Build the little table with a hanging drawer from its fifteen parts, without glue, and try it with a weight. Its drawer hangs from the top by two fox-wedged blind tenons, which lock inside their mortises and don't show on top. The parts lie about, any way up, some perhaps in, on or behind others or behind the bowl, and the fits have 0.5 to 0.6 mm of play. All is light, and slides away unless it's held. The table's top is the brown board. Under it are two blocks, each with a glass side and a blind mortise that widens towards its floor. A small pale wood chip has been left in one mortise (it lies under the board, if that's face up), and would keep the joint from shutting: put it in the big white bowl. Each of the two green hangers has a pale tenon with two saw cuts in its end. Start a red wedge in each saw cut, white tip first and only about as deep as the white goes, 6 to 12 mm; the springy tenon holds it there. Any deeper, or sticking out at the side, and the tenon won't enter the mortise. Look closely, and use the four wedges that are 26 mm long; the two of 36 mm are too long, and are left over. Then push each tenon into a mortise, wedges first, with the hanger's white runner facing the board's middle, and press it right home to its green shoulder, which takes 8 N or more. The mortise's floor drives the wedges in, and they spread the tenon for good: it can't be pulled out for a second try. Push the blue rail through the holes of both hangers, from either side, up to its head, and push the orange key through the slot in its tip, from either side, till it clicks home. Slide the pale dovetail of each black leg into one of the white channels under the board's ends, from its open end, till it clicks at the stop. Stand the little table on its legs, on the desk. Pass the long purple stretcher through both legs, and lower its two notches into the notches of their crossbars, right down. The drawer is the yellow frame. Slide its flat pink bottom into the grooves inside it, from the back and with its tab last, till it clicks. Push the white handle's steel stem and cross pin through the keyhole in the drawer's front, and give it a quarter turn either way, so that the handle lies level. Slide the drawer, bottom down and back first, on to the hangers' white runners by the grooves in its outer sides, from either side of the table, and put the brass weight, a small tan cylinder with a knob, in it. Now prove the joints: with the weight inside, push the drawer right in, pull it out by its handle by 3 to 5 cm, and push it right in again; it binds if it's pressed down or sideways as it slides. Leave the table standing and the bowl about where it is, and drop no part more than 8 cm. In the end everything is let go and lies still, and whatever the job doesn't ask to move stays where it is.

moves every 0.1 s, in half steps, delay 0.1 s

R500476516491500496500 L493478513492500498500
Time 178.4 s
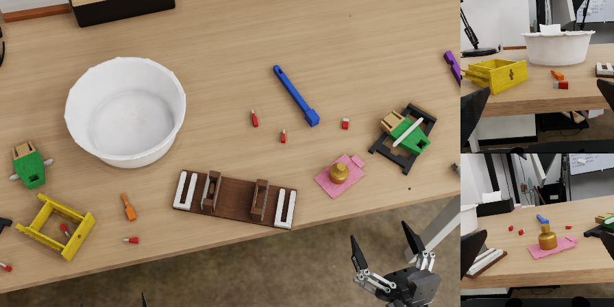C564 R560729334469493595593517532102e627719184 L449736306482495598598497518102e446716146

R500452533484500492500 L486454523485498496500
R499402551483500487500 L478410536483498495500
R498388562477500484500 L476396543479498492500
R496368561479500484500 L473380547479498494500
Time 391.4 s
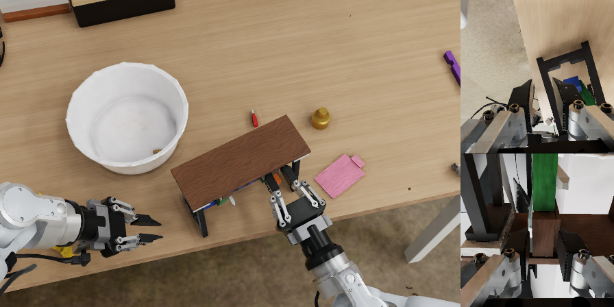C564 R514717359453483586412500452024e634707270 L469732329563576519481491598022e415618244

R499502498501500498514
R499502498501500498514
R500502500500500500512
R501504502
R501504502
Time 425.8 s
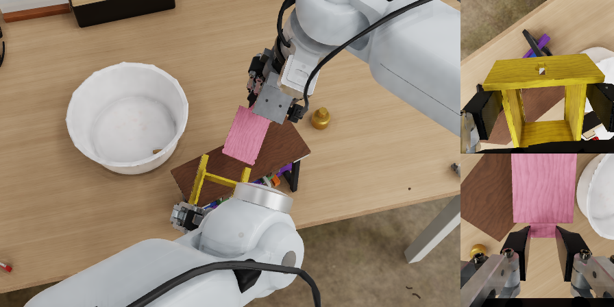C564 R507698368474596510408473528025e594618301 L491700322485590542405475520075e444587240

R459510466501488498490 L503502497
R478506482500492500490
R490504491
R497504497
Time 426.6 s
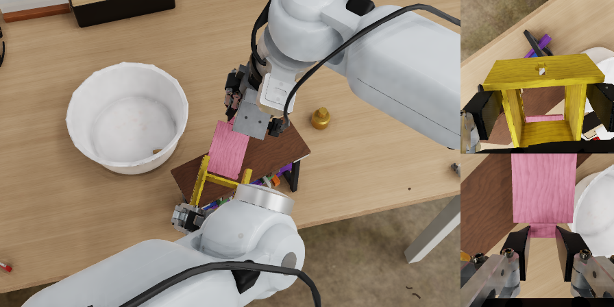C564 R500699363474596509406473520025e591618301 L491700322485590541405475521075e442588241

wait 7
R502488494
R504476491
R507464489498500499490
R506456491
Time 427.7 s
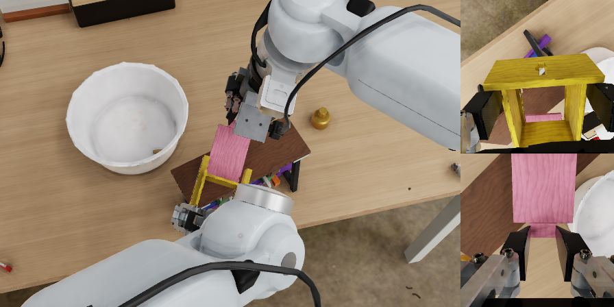C564 R501698361475596507406474520025e591618301 L491700322485590541405475521075e442588241

R503468497
R501482498
R499492496e497480489
R498492493e497478489
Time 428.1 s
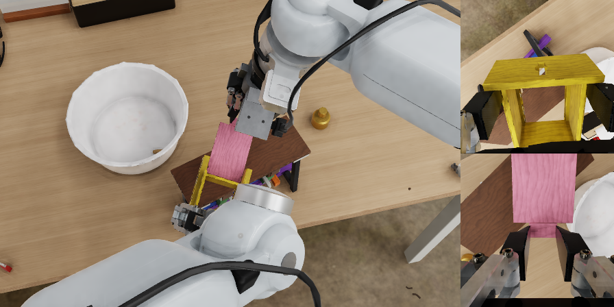C564 R501695360474596507406473521025e592616300 L491700322485590541405475521075e442588241

R499492489
R496492484
R495492486
R494494484
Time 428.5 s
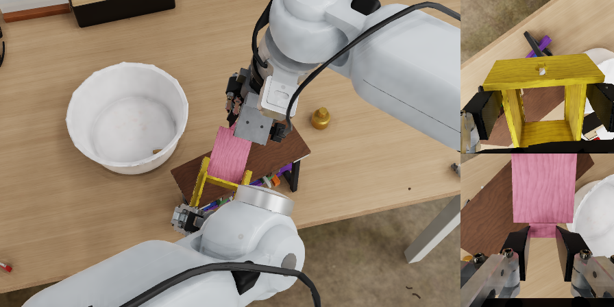C564 R501695359475596507406474521025e592614298 L491700321485590541406475521075e442588241

R493494480 L499498504
R490496477 L501496504
R489496479 L500494506
R490496483e494484492 L500494508
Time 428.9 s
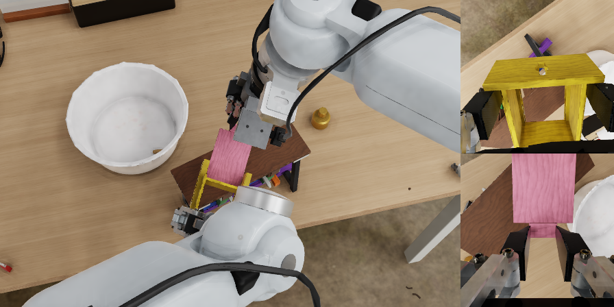C564 R501695357475596509406474522025e593613298 L491701320485590540406475521075e442588241

R491494485e494486492 L502492509
R491494485 L502492509
R491496485 L501492511
R491496485 L501492511
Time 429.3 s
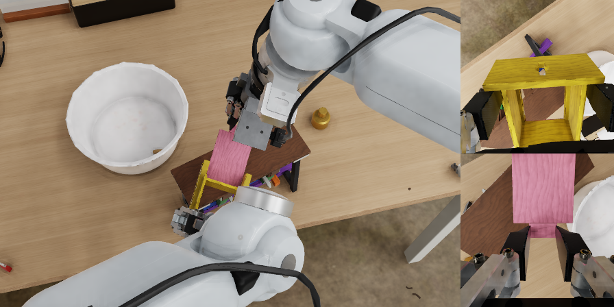C564 R501695357475596508406473522025e592612297 L491701320485590540406475521075e442588241

R491494485 L502492509
R491494485 L502492509
R491494485 L501492511
R491496485 L501492511
R491496485 L502492509
R491496485 L502492509
R491496485 L501492511
R491496485 L501492511
R494492498 L502492509
R499490512 L502492509
R499490518 L500494508
R501496519
R501502511494500500490 L501502496
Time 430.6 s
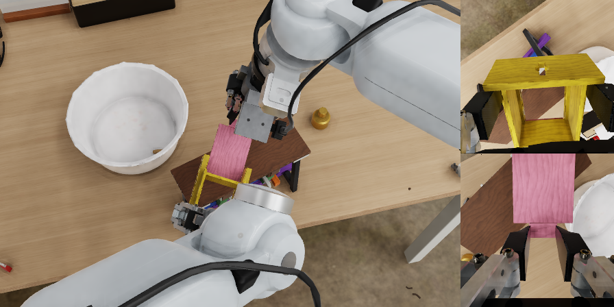C564 R501693359474596508406473520025e591612298 L491700322485590542405475520075e442588241

R501504504487500503490 L501502496
R499506502487500503490 L501502496
R499504504491500502490
R498502499
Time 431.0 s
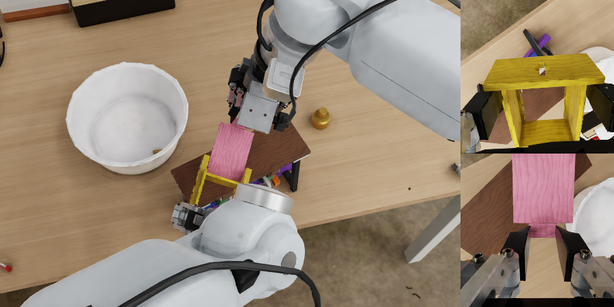C564 R501694360473596500406474521025e589615300 L491700322485590542405475520075e442588241

R499500498
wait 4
R501496498
R501492498
R501492498
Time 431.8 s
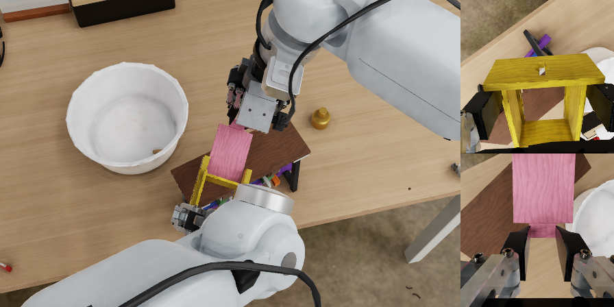C564 R501695359473596499406474522025e589616300 L491700322485590541405475520075e442588241

R500494500
R501494498
R501494498
R499494498
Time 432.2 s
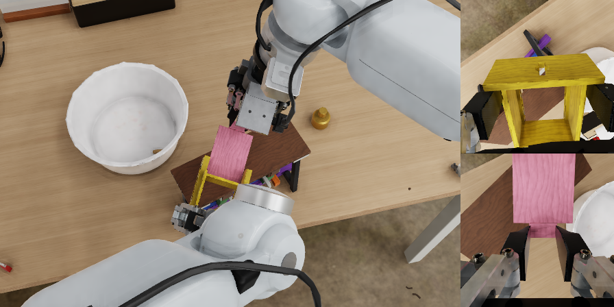C564 R501695359473596498406474522025e589616300 L491700322485590541405475520075e442588241

R499492498
R499492496
R497494495
R499494496
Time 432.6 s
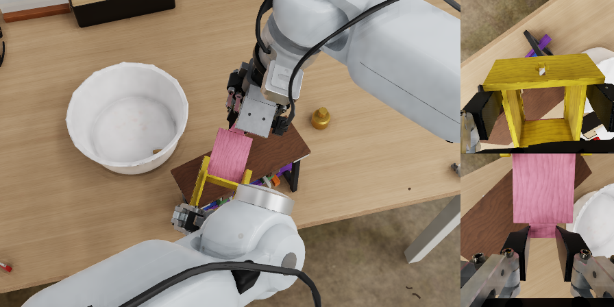C564 R501695358473596498406474522025e589616300 L491700321485590541405475521075e442588241

R497494495
R499494498
R499492502
R501492502
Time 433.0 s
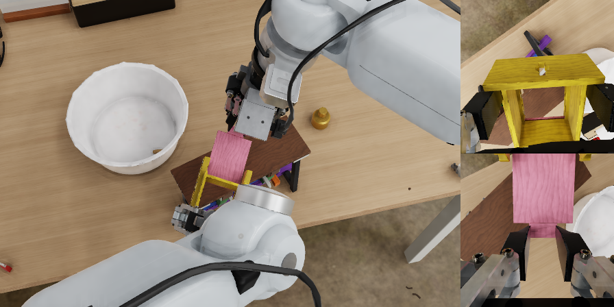C564 R500695357473596498406474522025e590615300 L491700321485590541405475521075e442588241

R501492502
R501494502
R499496502
hold
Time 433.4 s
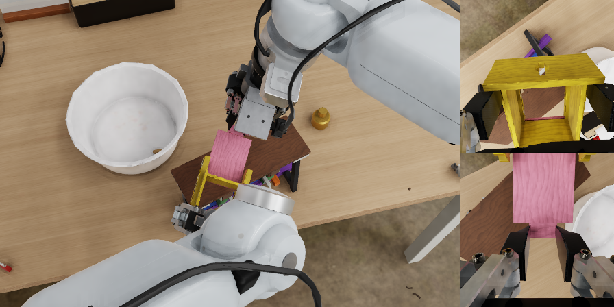C564 R500695357473596499406474522025e590615299 L491700322485590541405475521075e442588241

hold
R497500489
R495504478
R491506471
R491508471
R491508471
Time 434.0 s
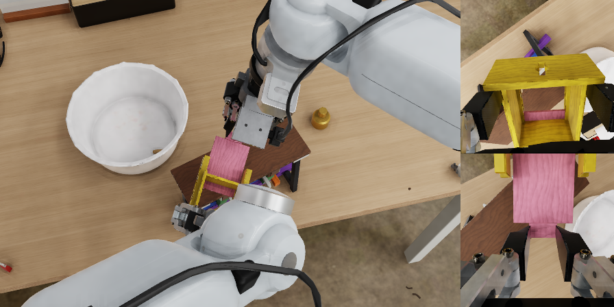C564 R499695354473596500406474522025e591614299 L491700321485590541405475521075e442588241

R489508464
R486508457496496501490 L500498506
R482510452495494503490 L499494510
R478512449495494503490 L501490513
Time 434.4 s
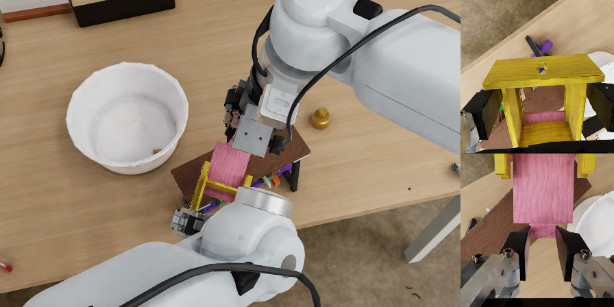C564 R500695351473596502406474524025e593612297 L491701320485591539406475522076e442588241

R476514442494492500490e494486492 L502488515
R475514440494492500490e491486494 L503484519506498500490
R481512454496494499490 L502488515
R495506478 L503494505
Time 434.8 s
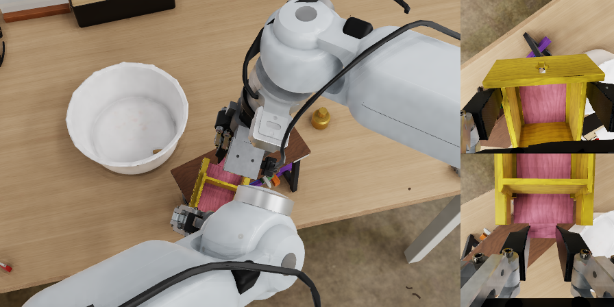C564 R496697343473596498406474521025e593610296 L491700321485590541405475520076e442588241

R497506487 L501496502
R495506486
R496506484
R494508482
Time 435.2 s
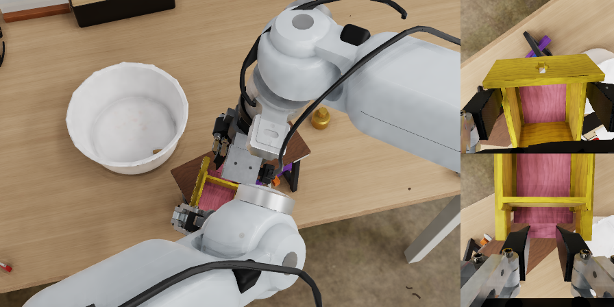C564 R496697341473596498406474521025e593610296 L491700321485590541405475520076e443588241

R494508482
R497506487
R498504493
R499504496
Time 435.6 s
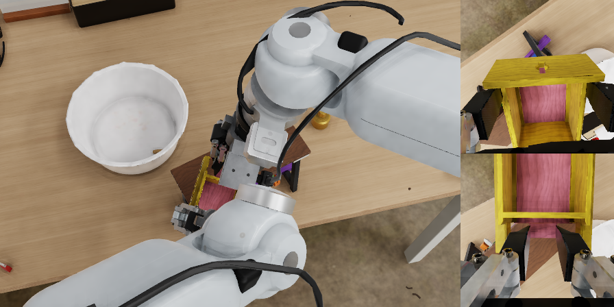C564 R495697339473596498406474521025e593609295 L491700322485590541405474520076e443588241

R499504496
R499504496
R499504496
R499504496
R499504496
R499504496
R499504496
R499504496
R499504496
R499502498
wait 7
R501502498498498499514
R501502498498498499509
R499502498500500500507
R503502505
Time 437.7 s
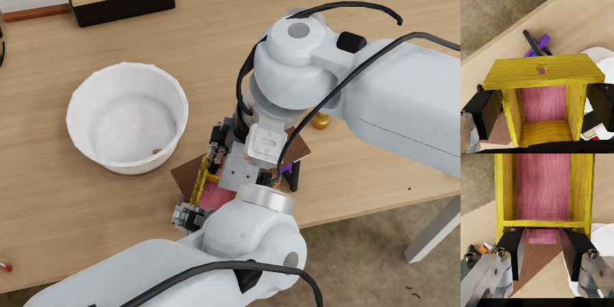C564 R495698338473596497406474521033e593609295 L491700322485590541405474520076e443588241

R503500505
R503500505
R511468505
R519436505
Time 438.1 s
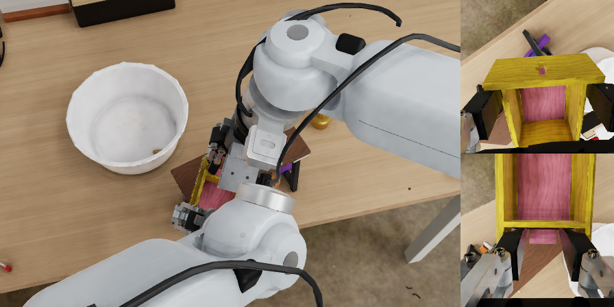C564 R495698337473596497406474520033e594609295 L491700322485590541405475520076e443588241

R518422509 L496502499
R511426511 L497504497
R508454508 L499504498
R502474509
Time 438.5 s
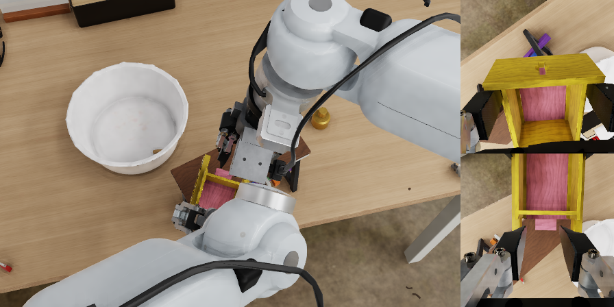C564 R499687337473596496405475521033e596606293 L491700322485590541405475520076e443588241

R500486506
R498488506
R498488506
R500488506
R499490504
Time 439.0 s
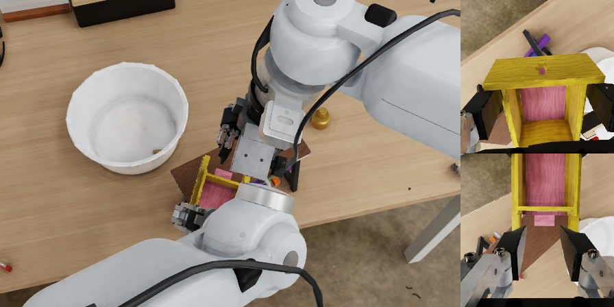C564 R499686338473596497406474521033e596606293 L491700322485590541405475520076e443588241

R499494502
hold
hold
hold
R528512505496512507490
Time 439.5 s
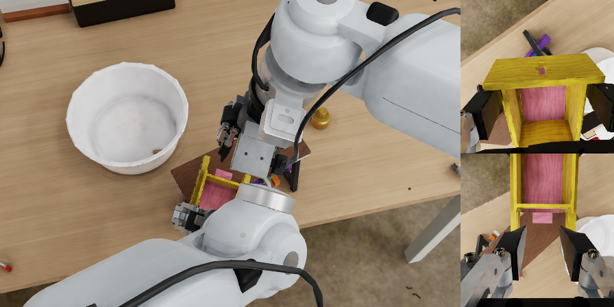C564 R499685338473596498406474521033e598606292 L491700322485590541405474520076e443588241

R554526508492524514490
R589546509486536521493
R602556506483540525500
R612560507483544525500
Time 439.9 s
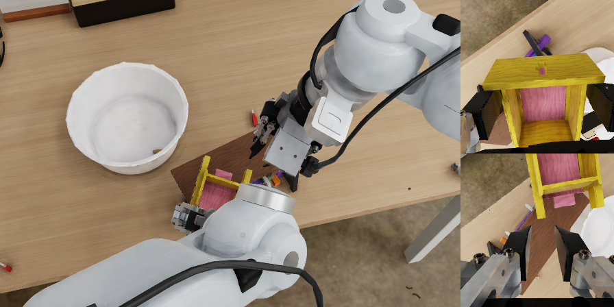C564 R511689341459591499417463541024e614611289 L491700322485590541405474520076e443588241

R607564503483544525500
R607566501483542525500e623590441
R607564503483542526500e614600435
R605566501480544528500
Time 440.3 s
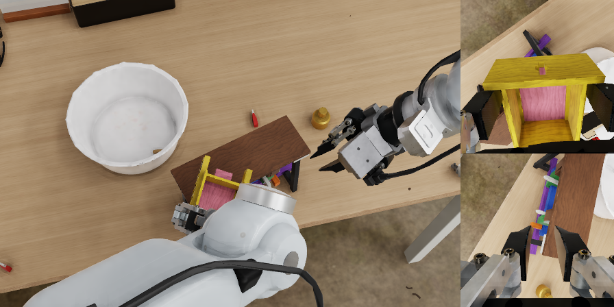C564 R533699345443582506444455569024e640626277 L491700322485590541405474520076e443588241

R607568503480544528500
R607568503480544528500
R608570506481546526500
R606568505483546526500
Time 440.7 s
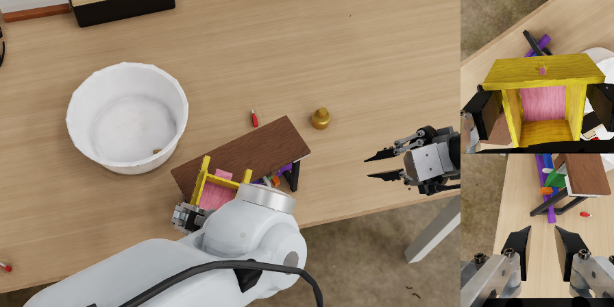C564 R555710349431569519480456588024e657643260 L491700322485590541405474520076e443588241

R607568503482546528500
R608566506480546528500
R613568509480546528500
R615568512483546526500
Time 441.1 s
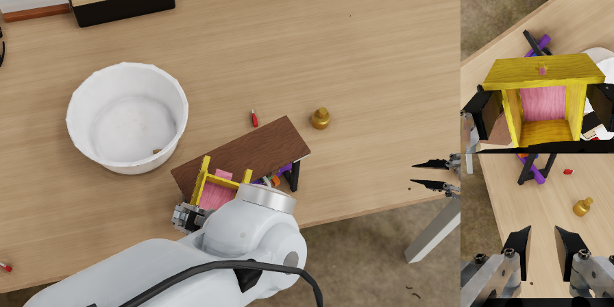C564 R577720352426557536519467592024e665656242 L491700322485590541405474520076e443588241

R615570510481546526500
R611568509481546526500e505498466
R611568509481544524500e503488480
R598564503482538520500
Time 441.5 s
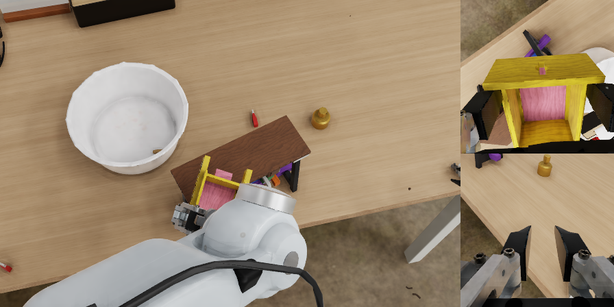C564 R600730357430546555555485582024e666659233 L491700322485590541405474520076e443588241

R586558502485534517500
R563546498489524511500
R549538496491518510500
R526524496495508505500
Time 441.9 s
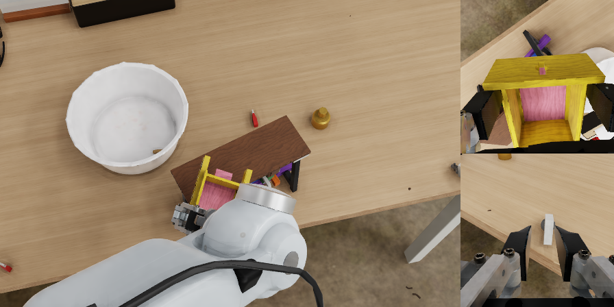C564 R615738359438543566572499569024e666659231 L491700322485590541405474520076e443588241

R508520492
R498510493
R498510493
R498510493
R498510493
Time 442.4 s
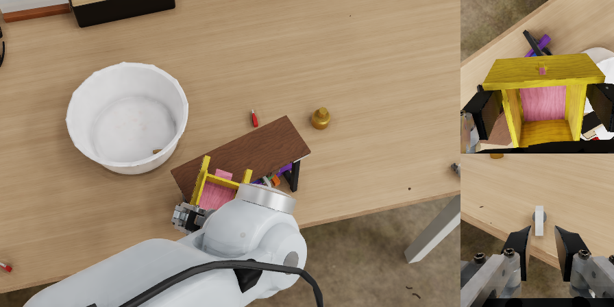C564 R618740359439543567574501567024e666658232 L491700322485590541405474520076e443588241

R497506495
R499504498
hold
hold
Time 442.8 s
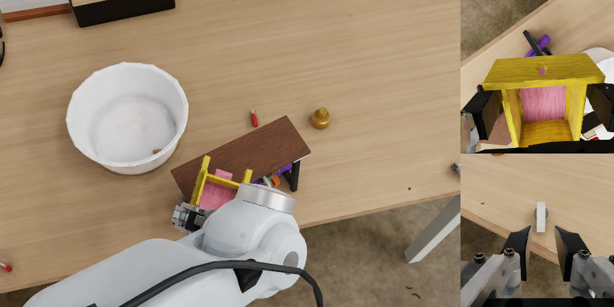C564 R618741358439544566574501568024e666658232 L491700322485590541405474520076e443588241

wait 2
R484512514502502501500
R467526531
R463532532
R473528530
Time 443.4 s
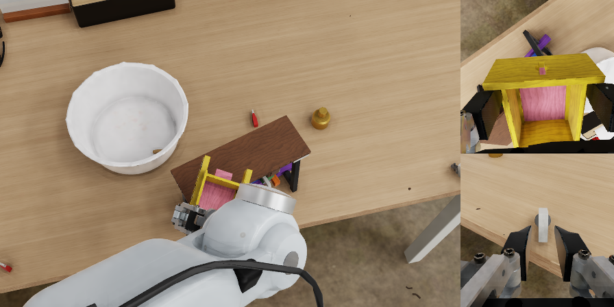C564 R613743362439542567574501567024e665657239 L491700322485590541405474520076e443588241

R487520519
R493512511
R500508506
R501504504
